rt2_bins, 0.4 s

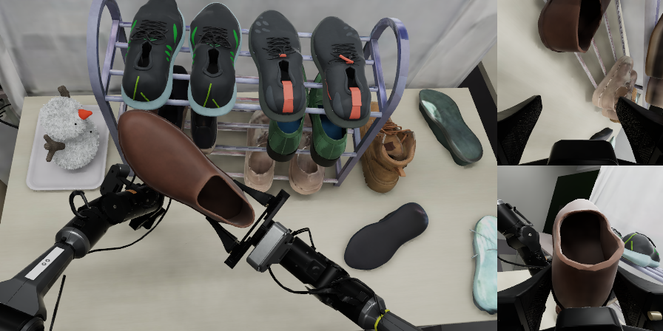R 259 -29 349, 64 76 11, 69 -63 36, 73. L 363 92 158, 49 -46 -74, 55 -50 67, 99. Camera -3 6 1046, 43 -10 -90, -5 -99 9

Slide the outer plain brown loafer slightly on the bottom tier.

0 128 128 128 128 128 128 171 141 131 105 169 95 118 0
